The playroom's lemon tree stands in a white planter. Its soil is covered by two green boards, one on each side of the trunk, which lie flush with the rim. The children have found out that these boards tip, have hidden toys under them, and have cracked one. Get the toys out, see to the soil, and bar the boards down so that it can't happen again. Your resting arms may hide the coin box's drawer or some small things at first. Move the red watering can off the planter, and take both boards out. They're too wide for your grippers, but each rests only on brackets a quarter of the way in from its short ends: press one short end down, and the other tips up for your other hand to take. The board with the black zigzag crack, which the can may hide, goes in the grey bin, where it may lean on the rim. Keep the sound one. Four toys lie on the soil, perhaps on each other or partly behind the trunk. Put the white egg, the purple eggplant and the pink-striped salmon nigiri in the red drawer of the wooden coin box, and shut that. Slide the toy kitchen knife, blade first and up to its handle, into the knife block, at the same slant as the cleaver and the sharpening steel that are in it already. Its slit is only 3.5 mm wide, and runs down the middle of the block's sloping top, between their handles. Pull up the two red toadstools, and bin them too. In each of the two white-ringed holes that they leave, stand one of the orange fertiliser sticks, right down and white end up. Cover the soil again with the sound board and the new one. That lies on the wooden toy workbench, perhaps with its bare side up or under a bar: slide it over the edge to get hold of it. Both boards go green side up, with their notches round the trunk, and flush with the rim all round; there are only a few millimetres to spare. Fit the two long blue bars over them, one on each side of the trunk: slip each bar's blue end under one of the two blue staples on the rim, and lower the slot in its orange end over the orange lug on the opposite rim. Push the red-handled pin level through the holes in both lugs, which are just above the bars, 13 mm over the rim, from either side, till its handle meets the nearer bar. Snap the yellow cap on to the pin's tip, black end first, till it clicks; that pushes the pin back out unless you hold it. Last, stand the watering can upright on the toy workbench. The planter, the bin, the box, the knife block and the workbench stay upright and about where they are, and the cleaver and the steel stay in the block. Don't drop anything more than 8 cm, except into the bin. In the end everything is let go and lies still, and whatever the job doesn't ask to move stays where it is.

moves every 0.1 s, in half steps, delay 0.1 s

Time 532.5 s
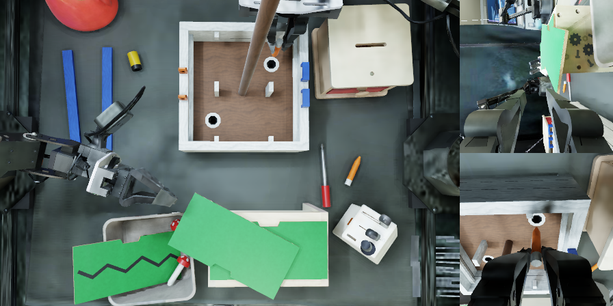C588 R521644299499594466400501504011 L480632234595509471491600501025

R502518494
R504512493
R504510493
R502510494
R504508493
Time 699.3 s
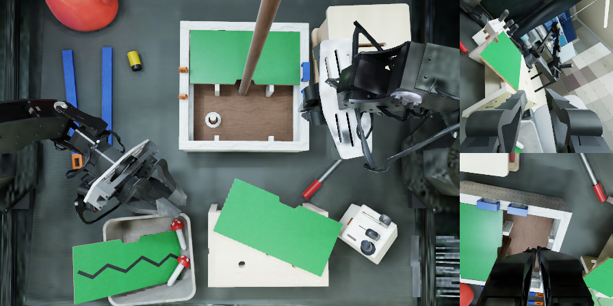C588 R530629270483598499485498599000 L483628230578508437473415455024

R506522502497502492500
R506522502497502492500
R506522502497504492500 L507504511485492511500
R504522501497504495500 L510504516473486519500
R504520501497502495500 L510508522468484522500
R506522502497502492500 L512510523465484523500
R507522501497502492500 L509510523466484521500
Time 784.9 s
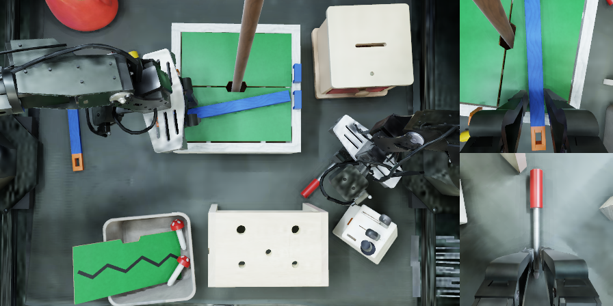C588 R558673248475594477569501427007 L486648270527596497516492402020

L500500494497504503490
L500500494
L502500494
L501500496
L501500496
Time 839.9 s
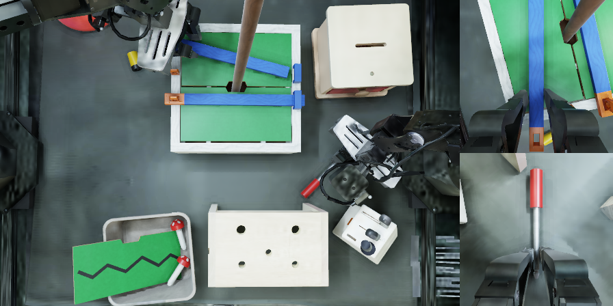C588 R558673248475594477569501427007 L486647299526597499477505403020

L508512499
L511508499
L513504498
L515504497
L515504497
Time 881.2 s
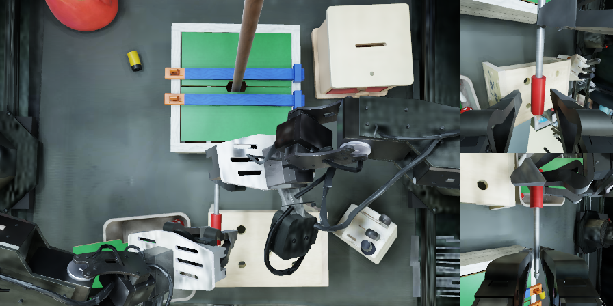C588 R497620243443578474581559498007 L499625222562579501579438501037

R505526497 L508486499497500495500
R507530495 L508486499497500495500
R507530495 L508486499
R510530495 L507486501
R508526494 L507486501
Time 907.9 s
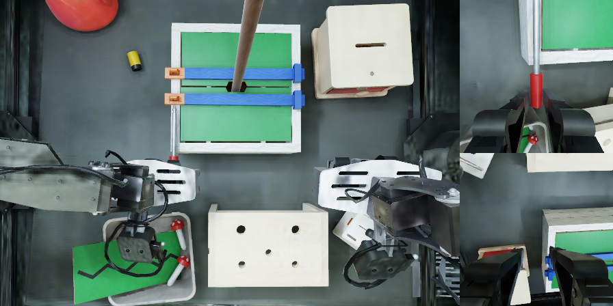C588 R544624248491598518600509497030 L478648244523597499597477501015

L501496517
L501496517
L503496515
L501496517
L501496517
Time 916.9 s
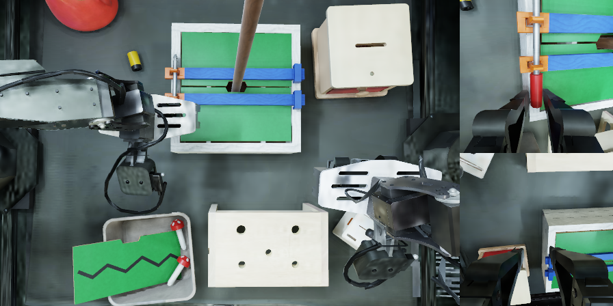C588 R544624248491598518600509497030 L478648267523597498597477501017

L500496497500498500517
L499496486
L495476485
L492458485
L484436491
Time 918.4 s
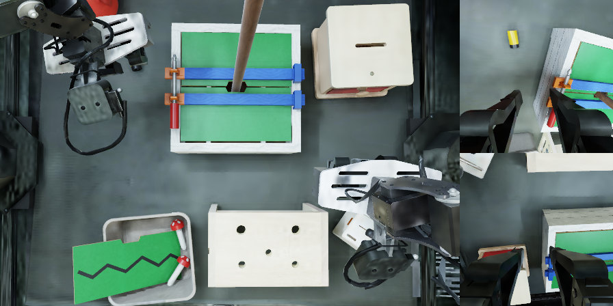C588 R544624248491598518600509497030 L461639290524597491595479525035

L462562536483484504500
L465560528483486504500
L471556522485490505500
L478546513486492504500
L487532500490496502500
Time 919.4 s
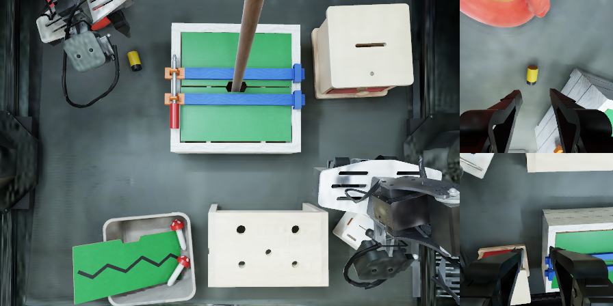C588 R544624248491598518600509497030 L451654305524596484590485541035

L493520489493500502500
L493518489493500502500
L495518488493500502500
L496518489493500502500
L497518485493500502500
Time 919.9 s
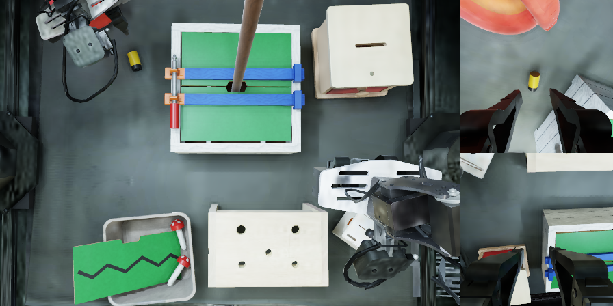C588 R544624248491598518600509497030 L449656307524596483589485543035

L499512483
L503508481
L501508480
L501510480
L501510480
L501510480496502502500
L501508480
L501508480
L500508479495504503500
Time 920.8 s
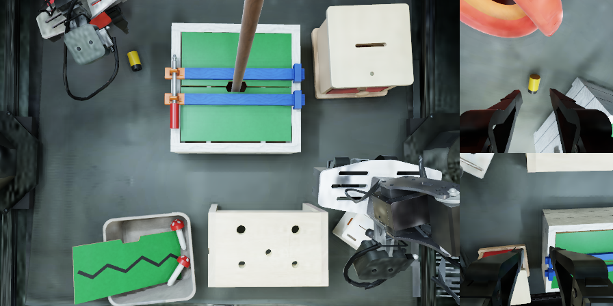C588 R544624248491598518600509497030 L449657308524595483588485544035

L500508479494502500500
L501508480
L501508480
L501506480
L501506480496504502500
L502504483
L503504484
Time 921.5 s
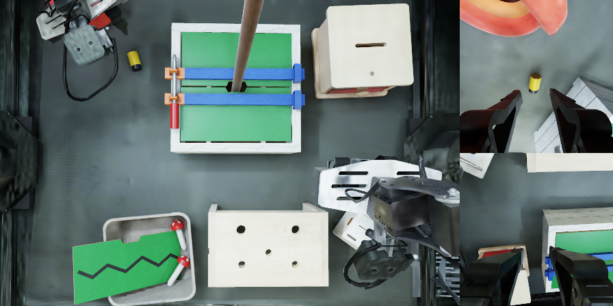C588 R544624248491598518600509497030 L449657307525595482588486545035

L507522477493502502500
L509542468490504505500
L513552464488504505500
L515550461488504505500
L511534465492504503500
L510528469493504502500
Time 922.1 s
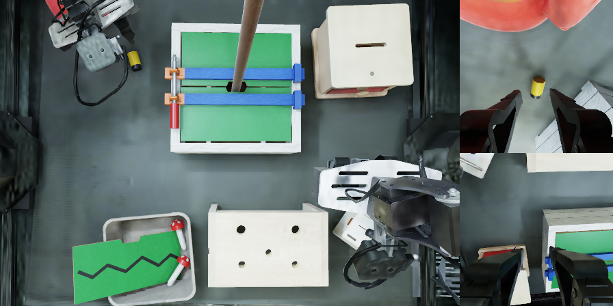C588 R544624248491598518600509497030 L450665305522595477589490545035

L509526474493504502500
L510528477492504503500
L510526477492504503500
L510520479493504502500
L511516481494504500500
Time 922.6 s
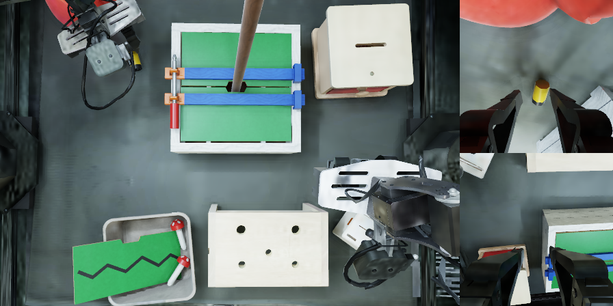C588 R544624248491598518600509497030 L451670303521594474589493546035

L511512484
L510512485496504502500
L511512484496504502500
L511512484496504502500
L513508485
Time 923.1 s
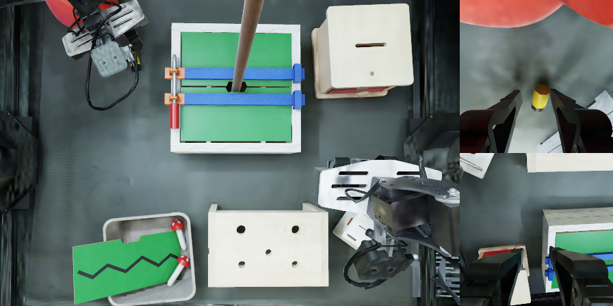C588 R544624248491598518600509497030 L451673302520594471589495546035

L512508486
L512506486
L512502486
L510500485
L510500485
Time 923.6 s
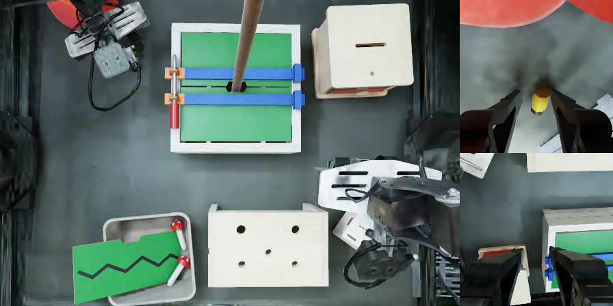C588 R544624248491598518600509497030 L452674302520594471589495546035

L510500485
L510500485
L509500487
L510500485
L508500488
L506500490
L505500491
L505500491
L505500491
L505502491
L505500491
L505502491
L504502493
L504500493
L504500493
L504500493
L504500493
L504500493
L502500494
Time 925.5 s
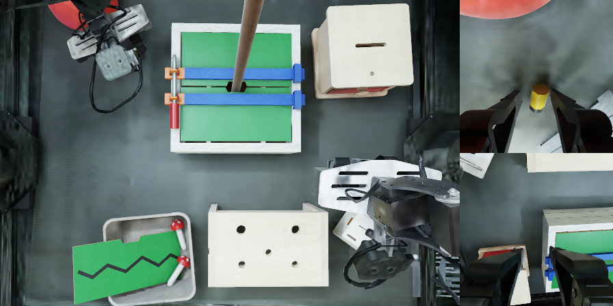C588 R544624248491598518600509497030 L453674301520594471589495545035

hold
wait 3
L496498505
L498496509
L498496514
L498494517
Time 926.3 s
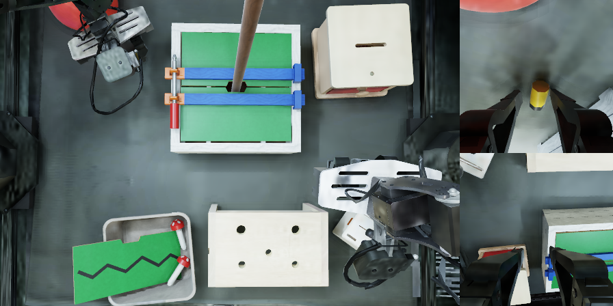C588 R544624248491598518600509497030 L453674300519593470590496544035

L497496516
L495496515
L497498513
L497498510
L497498510
L497498510
L498498511
L497498510
L496500507
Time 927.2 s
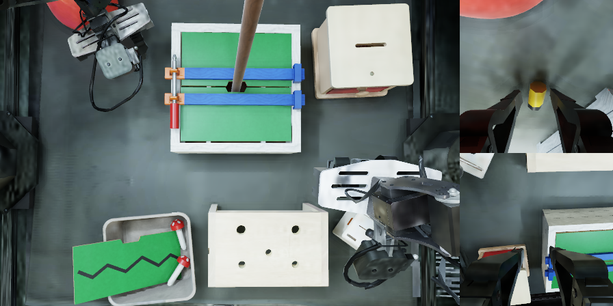C588 R544624248491598518600509497030 L453673301519593470590496544035

L499500507
L498500506
L498500506
L498500506
L498500506
L498500506
L499500504
L499500504
L502498504
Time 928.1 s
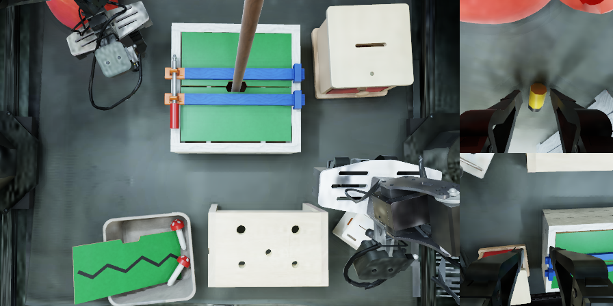C588 R544624248491598518600509497030 L453673302519593470590496544035

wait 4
L498500499497500500464
L499498502497500500464
L495476509500500500479
L492454512500500500480
L497434519501502498480
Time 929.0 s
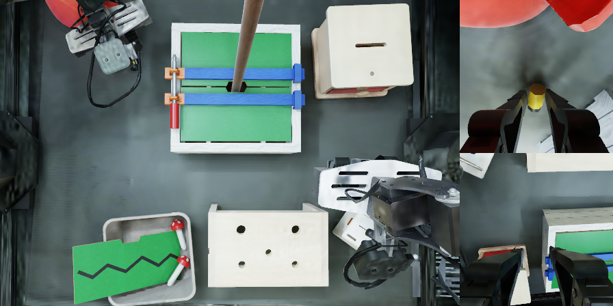C588 R544624248491598518600509497030 L452672303518593469590497543021

L502424523503506497480
L524414521502518494490
L543408518504528493490
L555410513503534490490
L561416505503538490490
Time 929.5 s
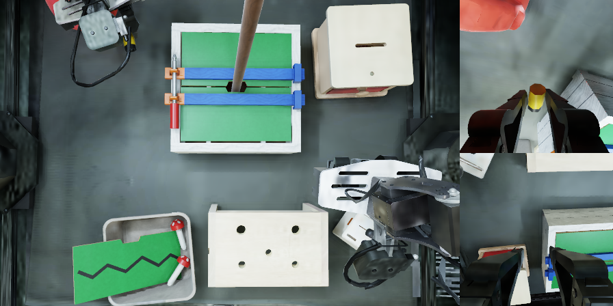C588 R544624248491598518600509497030 L456656308517593467594494533021

L557432501501536493490
L554440499502532494490
L545452497501526496490
L542460497501522496490
L541476493501518496490
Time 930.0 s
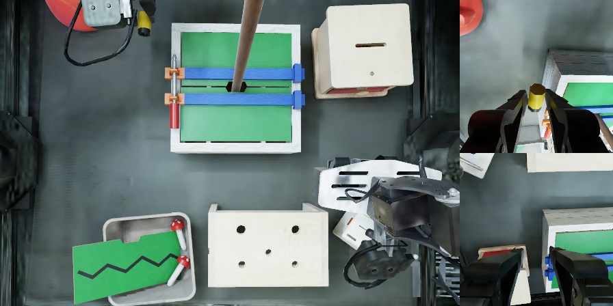C588 R544624248491598518600509497030 L466642309514593465599489511021

L542486491501516496490
L539498486501512498490
L534506485501508498490
L526510485
L523510488
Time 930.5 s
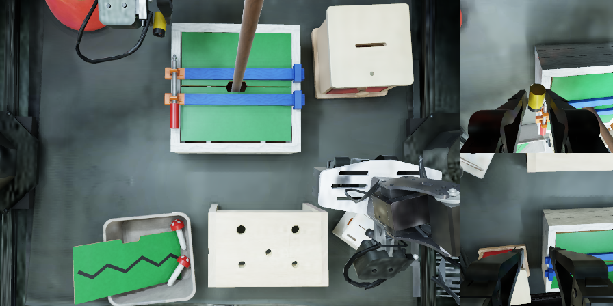C588 R544624248491598518600509497030 L473642308512593464599488502021

L520508488
L519508487
L518506489
L515506489
L512502489
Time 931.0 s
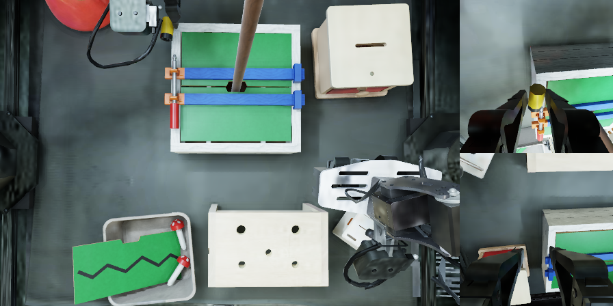C588 R544624248491598518600509497030 L475645308512593465599488501021

L512502489
L513504488
L513506488
L513506488
L513504488
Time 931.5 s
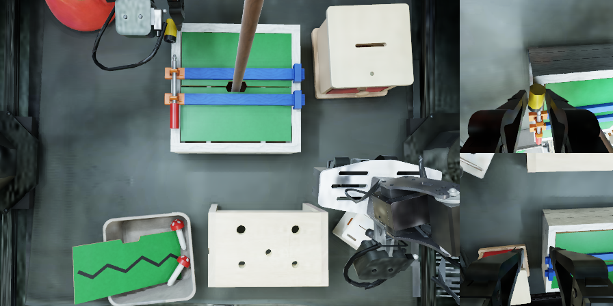C588 R544624248491598518600509497030 L476646307512593465599487501021

L510500488
L508498488
L508498488
L508496488
L508496488
L508496488
L506496487
L506496490
L506496490
L506496490
L508496488
L508498488
L507498485
L507500482
L504502480
L504504477
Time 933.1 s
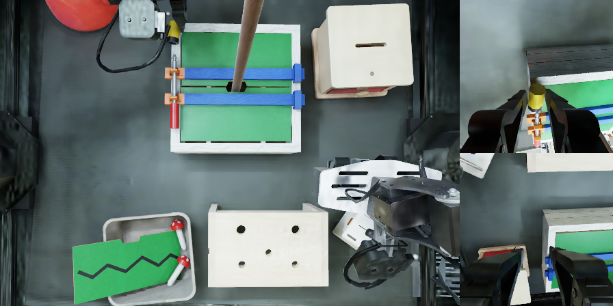C588 R544624248491598518600509497030 L477647307512593465599487501021

L504502477
L504498477
L504498477
L505498478
L505498478
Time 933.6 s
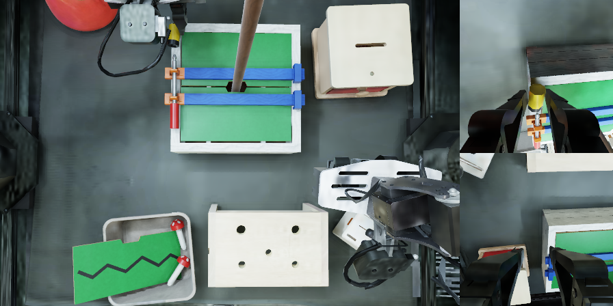C588 R544624248491598518600509497030 L477648306513593465599487502021

L505498478
L504500480
L505498478
L504498483
L503500484
L502498486
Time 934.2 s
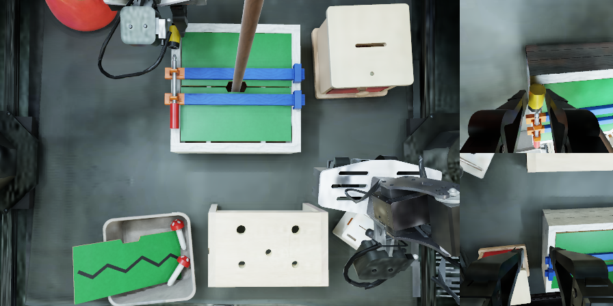C588 R544624248491598518600509497030 L477648305513593465599487502020

L502498486
L502498486
L502498486
L503498487
L503498487
L502498489
L503498487
L503498487
L502498489
L501498490
L499498492
L501500493
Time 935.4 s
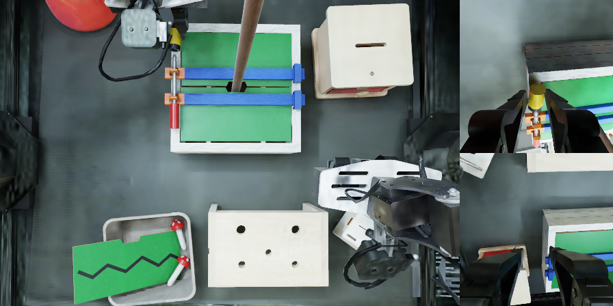C588 R544624248491598518600509497030 L478648304513593465599487502020

L501498493
L501498493
L501498493
L501498493
L501498493
L501498493
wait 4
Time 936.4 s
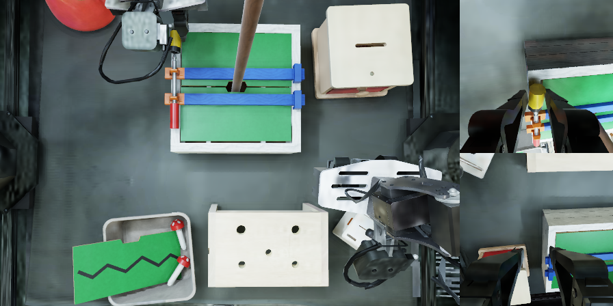C588 R544624248491598518600509497030 L478648303512593464599487501020

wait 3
L500496500504500498490
L500496500506500500490
L499496502508500499490
L499498502508500499490
L499498504507498498490
L500498503
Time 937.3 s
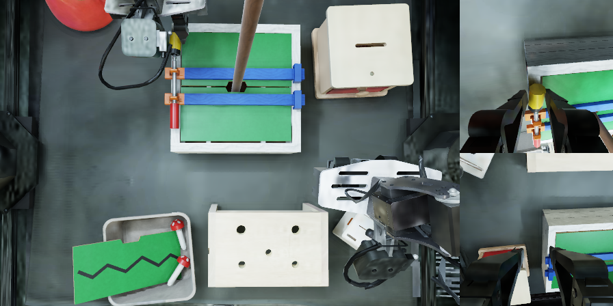C588 R544624248491598518600509497030 L478648302513594468599487500020

L499498502
L497500500
L500500497
L498500499
L500498497
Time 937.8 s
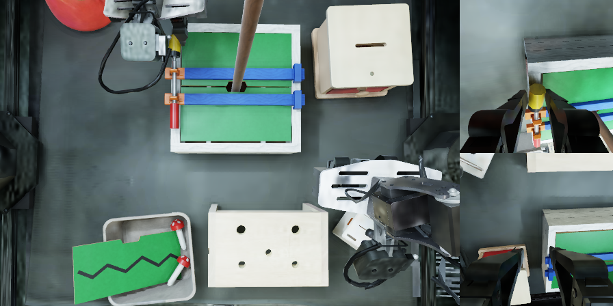C588 R544624248491598518600509497030 L478648301513594468599486501020

L498498499
L500500497
hold
hold
hold
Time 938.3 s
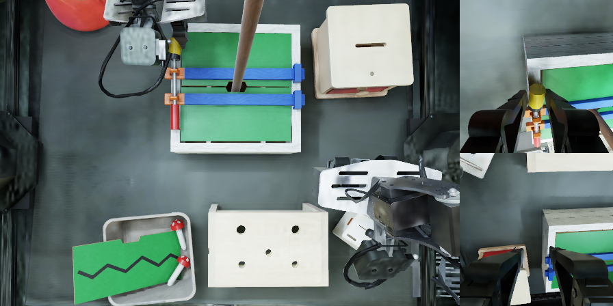C588 R544624248491598518600509497030 L478648300513594469599486501020

L499500504
L500500506
L499498504
L499500504
L499500504
hold
L499500504
L499500504
L499500504
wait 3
R475502508
R449506514503500500500
R425502520504502501500
R418500525506502502500
R442498519
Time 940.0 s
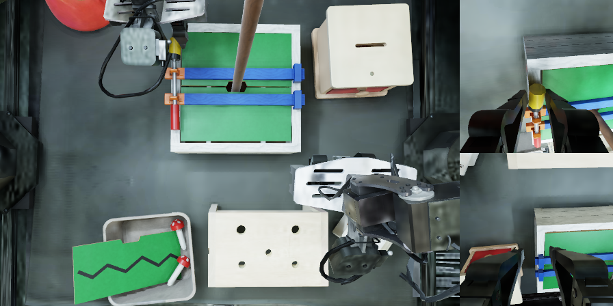C588 R535625250492598520600508497030 L478648300513594469599486501020

R442498519504500501500
R431498522
R446496520504500501500
R444496523
R431494522506502502500
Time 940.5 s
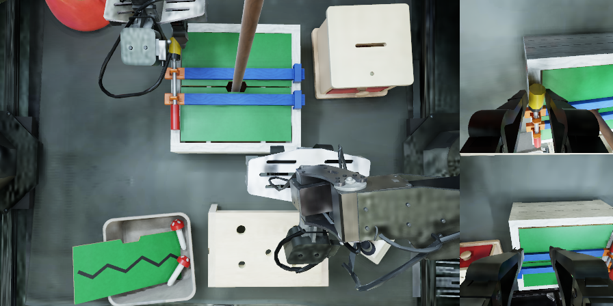C588 R523626253493597522600508497030 L478648300513594469599486501020

R446496520
R445496521
R432494524505500504500
R448492521
R444492523506502502500
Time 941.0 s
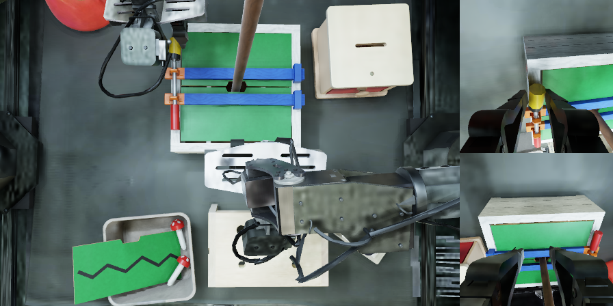C588 R510628256493597525600508497030 L478648300513594469599486501020

R432490524506502502500
R449492520
R448492524
R435494526502502504500
R437498528505502504500
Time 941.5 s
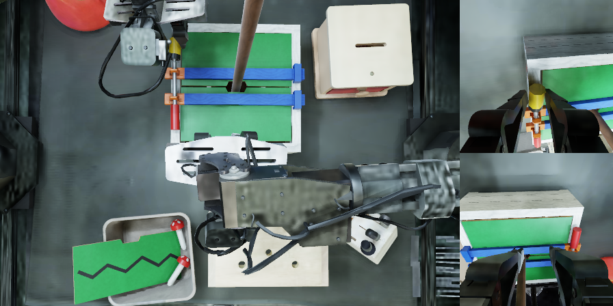C588 R497629258493596528600508497030 L478648300513594469599486501020

R448498527
R458498522
R461498521
R465498523
R469496521
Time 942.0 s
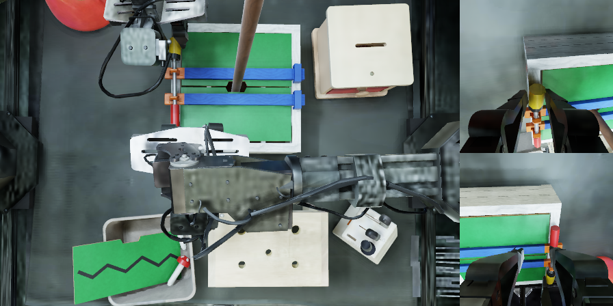C588 R487632262493595529600508497030 L478648300513594469599486501020

R475496520
R477492517
R480490517
R484490515
R487488515
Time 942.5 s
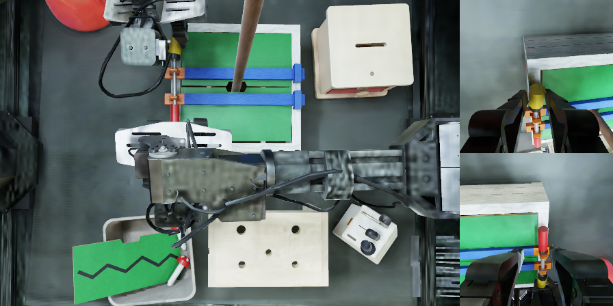C588 R482635264493595529600508497030 L478648300513594469599486501020

R488486514
R490486515
R490484515
R490484515
R491484513
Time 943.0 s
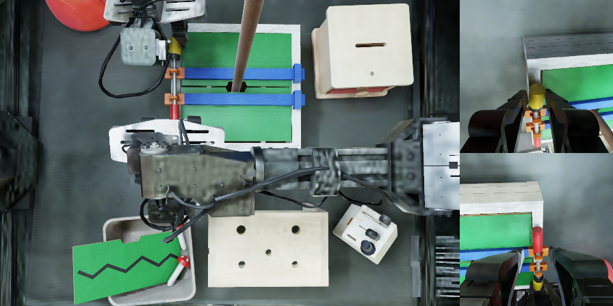C588 R479637265493595529600508497030 L478648300513594469599486501020

R494484513
R497482510
R498480511
R498480511
R498478511
R499480510
R499480510
R499480510
R499480510
R499480510
R498480511
R499480510
R499480510
R499478510
R500488513
R497498516
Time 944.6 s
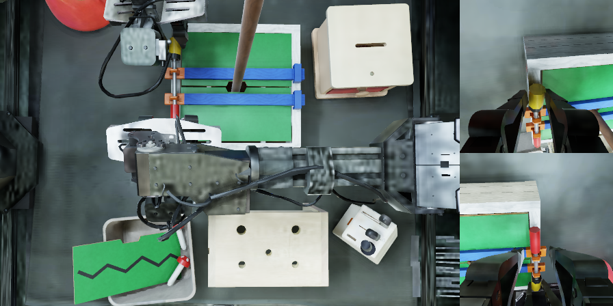C588 R478637265493595529600508497030 L478648300513594469599486501020

R498508517
R501516514
R504518511
R504516511
R504514511
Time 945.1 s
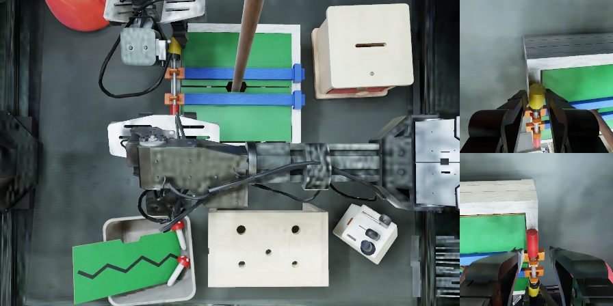C588 R477641267492595529600509498030 L478648300513594469599486501020

R502510510
R503504508
R503506508
R505508510
R505506510
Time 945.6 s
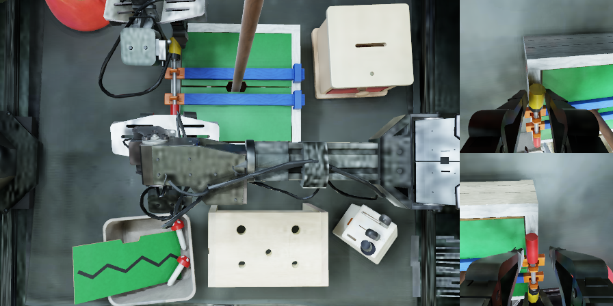C588 R477644267492595529600509498030 L478648300513594469599486501020

R503504508
R504504511
R503502508
R503502508
R505500507
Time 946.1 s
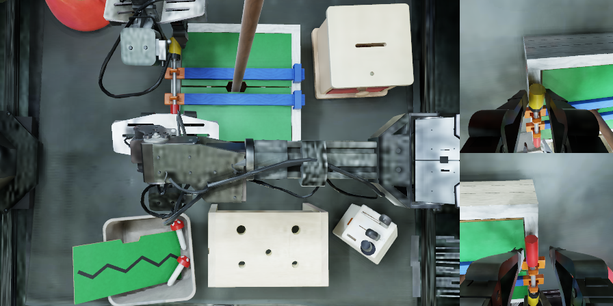C588 R477645268491595529600510498030 L478648300513594469599486501020

R505498507
R505498507
R505496507
R505496507
R503494505
R503494505
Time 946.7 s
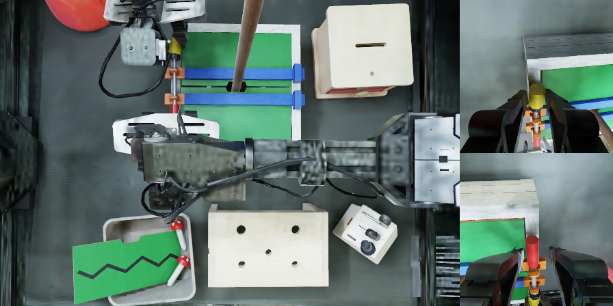C588 R477646268492595529600509498030 L478648300513594469599486501020

R503494503
R502492504
R500494503
R499492502
R499492502
R499492502
R499496502
R500500503
R499504502
R500506503
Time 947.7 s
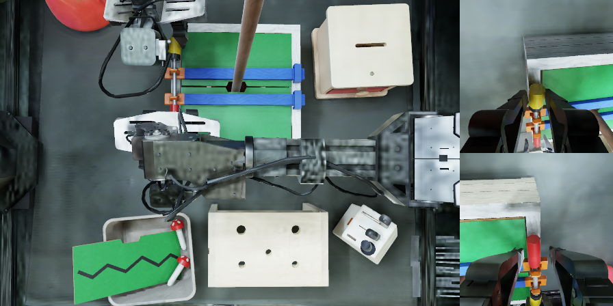C588 R478647269492595529600509497030 L478648300513594469599486501020

hold
hold
hold
hold
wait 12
R500502500500500500470
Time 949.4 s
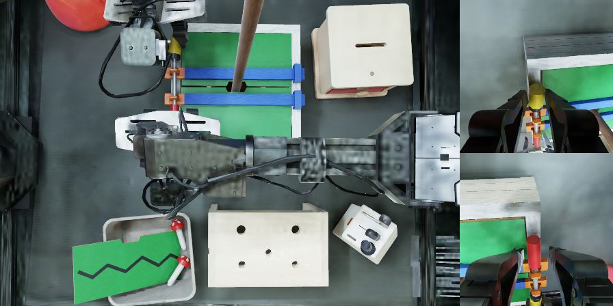C588 R478647269492595529600509497030 L478648300513594469599486501020

R500502500500500500470
R500500500500500500484
R498500499500498500485
R497500497500498500485
R498500499500500500485
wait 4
R497500503 L500498497
R499500507 L501500493
R498500509 L499500489
R498500511 L499500486
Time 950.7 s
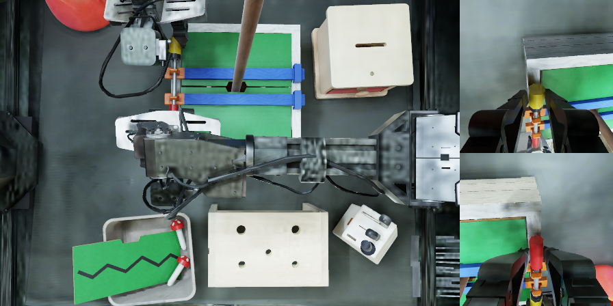C588 R478647269492595529600509497016 L478648300514594469599486501020

R498500511 L499500483
R498500517 L498502480
R498500517 L498502480
R499500520 L500500479
R499500523 L500500476
